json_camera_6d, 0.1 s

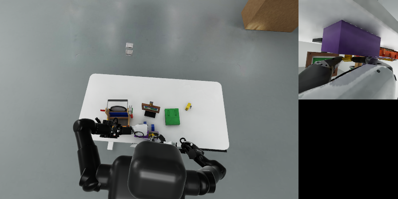R 24 263 1192, -48 -54 69, -82 55 -14, 15, tips -19 119 199, -20 161 220, -32 110 174, -53 115 167, -72 125 156. L -60 255 1188, -6 45 89, 100 2 6, 25, tips 30 114 189, 33 175 200, 39 126 148, 60 131 142, 82 134 135. Camera 1247, 1 -41 -91
{"right": {"position": [0.024, 0.263, 1.192], "rotation": [0.306, 0.633, 0.711, -0.821, 0.554, -0.140], "gripper": 0.015, "thumb": [-0.019, 0.119, 0.199], "index": [-0.020, 0.161, 0.220], "middle": [-0.032, 0.110, 0.174], "ring": [-0.053, 0.115, 0.167], "little": [-0.072, 0.125, 0.156]}, "left": {"position": [-0.060, 0.255, 1.188], "rotation": [-0.007, -0.891, 0.453, 0.998, 0.020, 0.055], "gripper": 0.025, "thumb": [0.030, 0.114, 0.189], "index": [0.033, 0.175, 0.200], "middle": [0.039, 0.126, 0.148], "ring": [0.060, 0.131, 0.142], "little": [0.082, 0.134, 0.135]}}

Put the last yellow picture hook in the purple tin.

{"right": {"position": [0.024, 0.262, 1.192], "rotation": [0.305, 0.630, 0.714, -0.821, 0.554, -0.138], "gripper": 0.000, "thumb": [-0.019, 0.119, 0.199], "index": [-0.020, 0.161, 0.220], "middle": [-0.032, 0.110, 0.174], "ring": [-0.053, 0.115, 0.167], "little": [-0.072, 0.125, 0.156]}, "left": {"position": [-0.062, 0.255, 1.189], "rotation": [-0.008, -0.890, 0.455, 0.998, 0.023, 0.064], "gripper": 0.000, "thumb": [0.030, 0.113, 0.190], "index": [0.033, 0.175, 0.200], "middle": [0.039, 0.126, 0.148], "ring": [0.060, 0.131, 0.142], "little": [0.082, 0.134, 0.135]}}
